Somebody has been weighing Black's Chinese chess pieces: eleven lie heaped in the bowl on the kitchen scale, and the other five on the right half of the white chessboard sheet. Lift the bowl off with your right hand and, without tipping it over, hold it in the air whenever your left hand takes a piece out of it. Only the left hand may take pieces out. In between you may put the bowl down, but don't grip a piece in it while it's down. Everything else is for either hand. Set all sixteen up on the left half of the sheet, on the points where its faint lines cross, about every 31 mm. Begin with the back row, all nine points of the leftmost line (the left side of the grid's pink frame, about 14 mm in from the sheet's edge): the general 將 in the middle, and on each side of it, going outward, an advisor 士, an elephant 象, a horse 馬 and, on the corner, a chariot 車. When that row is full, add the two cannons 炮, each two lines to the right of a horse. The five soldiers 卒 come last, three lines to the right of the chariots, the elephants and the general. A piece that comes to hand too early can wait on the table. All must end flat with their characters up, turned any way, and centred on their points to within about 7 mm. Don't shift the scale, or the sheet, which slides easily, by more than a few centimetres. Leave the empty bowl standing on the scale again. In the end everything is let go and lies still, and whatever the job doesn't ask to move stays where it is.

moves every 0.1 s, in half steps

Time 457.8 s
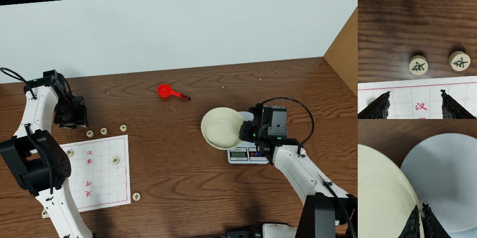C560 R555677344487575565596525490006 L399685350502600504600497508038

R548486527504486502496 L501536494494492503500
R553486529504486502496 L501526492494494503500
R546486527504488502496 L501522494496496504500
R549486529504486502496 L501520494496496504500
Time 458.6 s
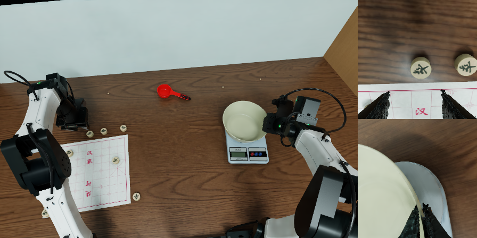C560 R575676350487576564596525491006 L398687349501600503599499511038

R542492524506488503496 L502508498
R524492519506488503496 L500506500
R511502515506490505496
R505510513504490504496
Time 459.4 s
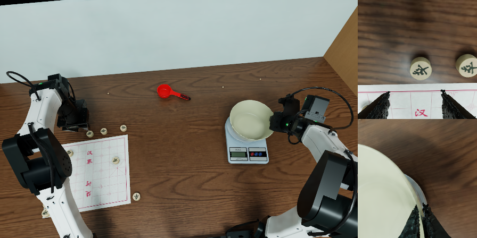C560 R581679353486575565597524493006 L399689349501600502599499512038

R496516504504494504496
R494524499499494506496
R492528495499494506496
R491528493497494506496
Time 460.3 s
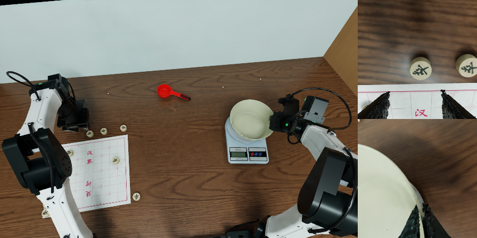C560 R582680354485574566597525494006 L399689349501600502599499512038

R493516493497494506496
R493514493
R494512495
R496512496
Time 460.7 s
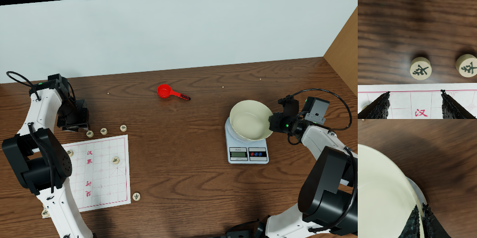C560 R581681354482573566596527496006 L399689349501600502599499512038

R498510496
R498510496
R500510496
R500510496
R500510496
R500510496
R503510494
R503508494
R502508496
R500508496
R502508496
R502508496
R500508496
R500508496
R500508496
R500508496 L506520501
R500508496 L510538501
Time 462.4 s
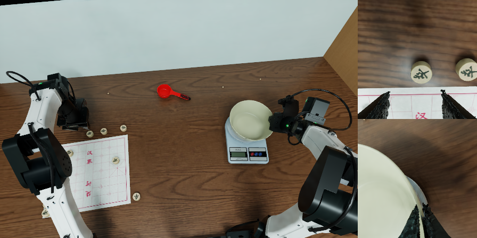C560 R581681354481573566596527497006 L398689351500600505599500512038

R500508496 L515544493
R500508496 L516552478490500497500
R500508496 L510550477490498497500
R500508496 L508546477492498497500
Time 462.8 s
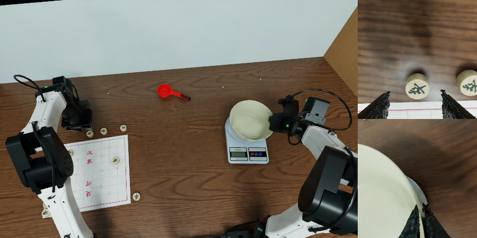C560 R581681354481573566596527497006 L399693351499600506599500510038

R500508496 L508538477492498497500
R500508496 L508532479492498497500
R500508496 L506530481492498497500
R500508496 L506532482492498497500
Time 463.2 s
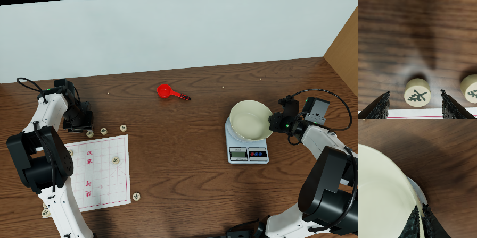C560 R581681354481573566596527497006 L399696351499600506599500510038

R500508496 L506536481490498497500
R500508496 L506536481492498499500
R500508496 L506534481492498499500
R500508496 L506526479492498497500
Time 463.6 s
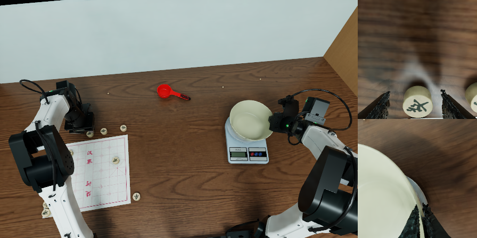C560 R581681354481573566596527497006 L399699351499600505599500510038

R500508496 L506522479492498497500
R500508496 L506520481492498497500
R500508496 L506520481492498497500
R500508496 L506518481492498497500
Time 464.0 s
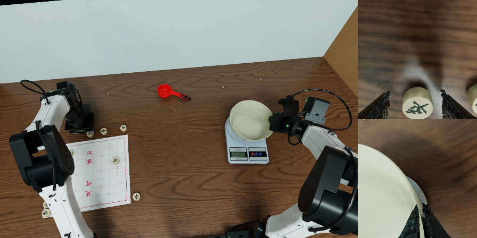C560 R581681354481573566596527497006 L399700351500600505599500510038

R500508496 L506516481494498499500
R500508496 L506514484494498499500
R500508496 L503506490
R500508496
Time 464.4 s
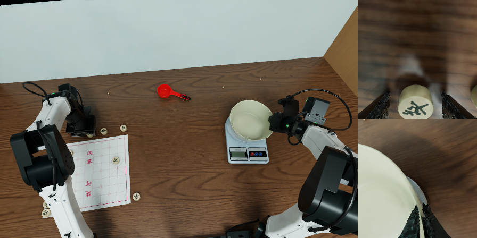C560 R581681354481573566596527497006 L400702349500600502599499511038

R500508496
R500508496
R500508496
R500508496
R500508496
R500508496 L500500498500500500495
R500508496 L500500500500500500495
R500508496 L500498500500500500495
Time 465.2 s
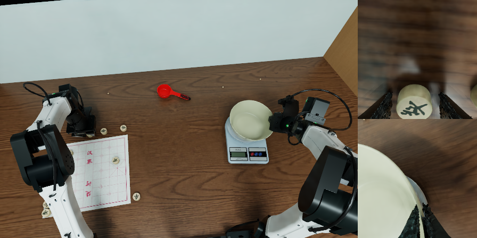C560 R581681354481573566596527497006 L400702349501600502599499511034

R500508496 L498498502500500500495
R500508496 L498498502502500500495
R500508496 L498498502502500500495
R500508496 L500498500500500500495
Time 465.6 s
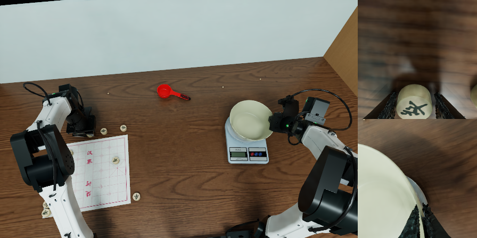C560 R581681354481573566596527497006 L400702349501600502599499511027

R500508496 L500498500500500500495
R500508496 L498498502500500500495
R500508496 L498498502502500500495
R500508496 L498498504502500500495
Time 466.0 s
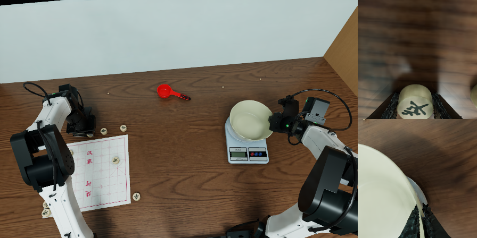C560 R581681354481573566596527497006 L400702349501600502599499511024

R500508496 L500498500500500500508
R500508496 L497480506506500501500
R500508496 L497462512510500503500
R500508496 L496444516514500503500
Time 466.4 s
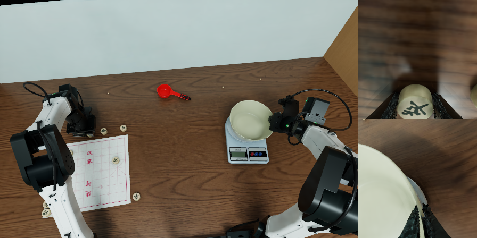C560 R581681354481573566596527497006 L400702349500600502599499511025

R500506496 L494426521518500506500
R500508496 L491408513518498506500
R500508496 L490402503516496504500
R500506496 L484420474510492503500
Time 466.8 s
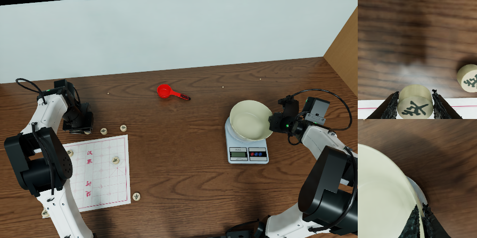C560 R581681354481573566596527497006 L400693349499600506599500511025

R500508496 L479442450506488501500
R500508496 L475464433500486500500
R500508496 L469478425498482500500
R500508496 L472482423498482500500
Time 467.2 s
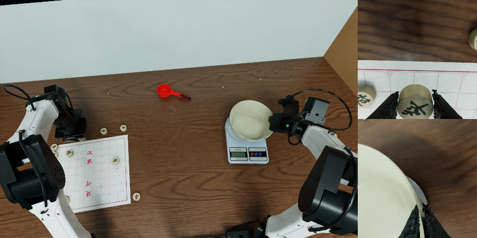C560 R581681354481573566596527497006 L398690337500600502598499517025

R500508496 L473478425500482500500
R500508496 L472482435502484500500
R500506496 L475488447504486502500
R500508496 L478494456502488502500
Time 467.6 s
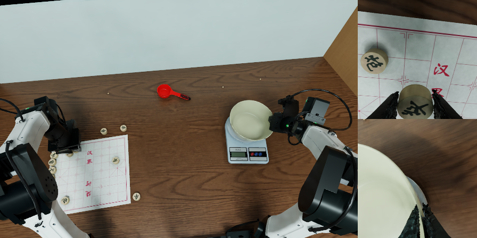C560 R581681354481573566596527497006 L395690326501600499597499525025

R500508496 L482494464502490500500
R500506496 L484488480504492502500
R500508496 L487492493506494503500
R500506496 L490498499508496503500
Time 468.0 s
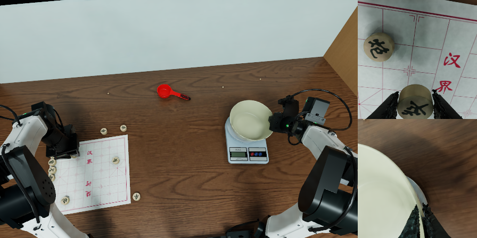C560 R581681354481573566596527497006 L394692323502600498596499527025

R500508496 L490502499506496503500
R500508496 L492502497
R500508496 L490504499504496502500
R500508496 L490508497
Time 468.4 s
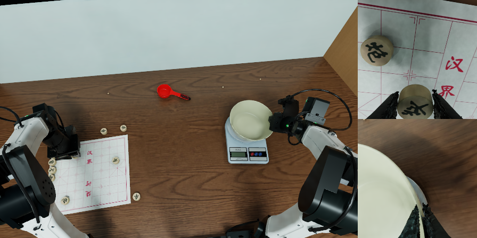C560 R581681354481573566596527497006 L394694323501600499596499527025

R500508496 L492508495
R500508496 L492506495
R500506496 L492502495
R500508496 L490500497
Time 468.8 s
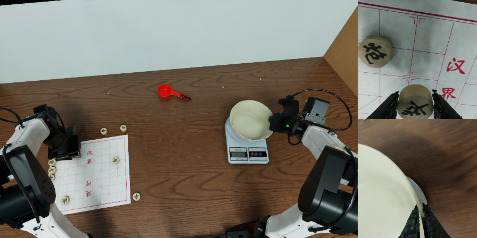C560 R581681354481573566596527497006 L394695322501600500596499527025

R500508496 L490500497
R500506496 L490500497
R500508496 L490500497
R500506496 L492498497
R500508496 L496498498
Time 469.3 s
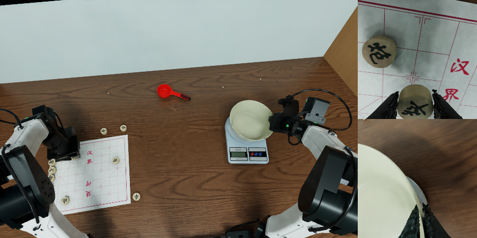C560 R581681354481573566596527497006 L394695322501600500596499529025

R500506496
R500508496
R500506496 L498496502
R500508496 L498496502
R500508496 L498496502
R500506496 L500496502
R500506496 L500496502
R500508496 L500496502
R500506496 L500496502
R500508496 L498506502
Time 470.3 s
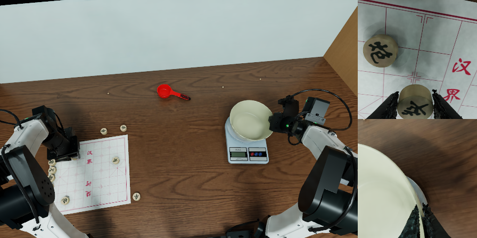C560 R581681354481573566596527497006 L393695322501600500596499529025

R500508496 L498514500498502500500
R500508496 L498520496
R500508496 L499520494
R500508496 L501526494494502495500
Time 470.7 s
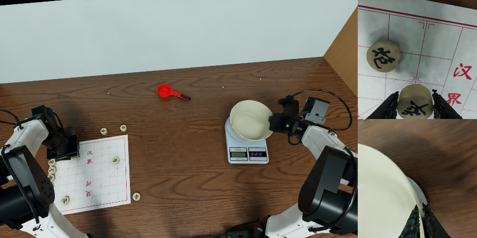C560 R581681354481573566596527497006 L393695323500600501596500529025

R500508496 L501532492492502495500
R500508496 L503532492492502495500
R500508496 L505536492490502495500
R500508496 L507540491488502495500
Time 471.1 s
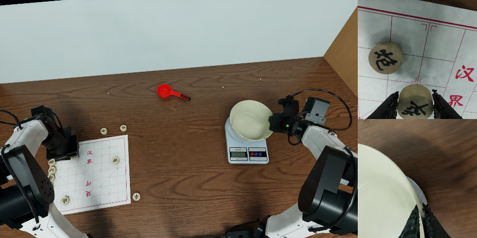C560 R581681354481573566596527497006 L392696323500600501596500530025

R500506496 L505538490490502495500
R500508496 L505532492492502495500
R500508496 L505528492492502495500
R500508496 L507528491490502495500
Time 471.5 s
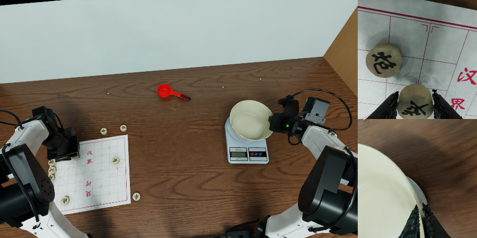C560 R581681354481573566596527497006 L392697323500600501596500530025

R500508496 L507528491492502495500
R500506496 L507528491492502495500
R500506496 L505522492492502495500
R500508496 L504514496
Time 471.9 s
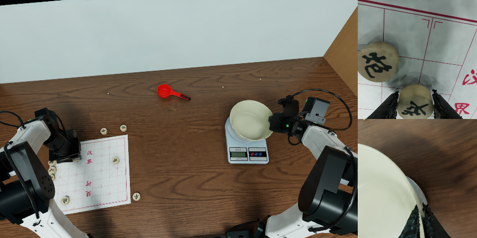C560 R581681354481573566596527497006 L393700322502600498596499530025

R500508496 L502506498
R500506496
R500508496 L500496504
R500506496 L500498504
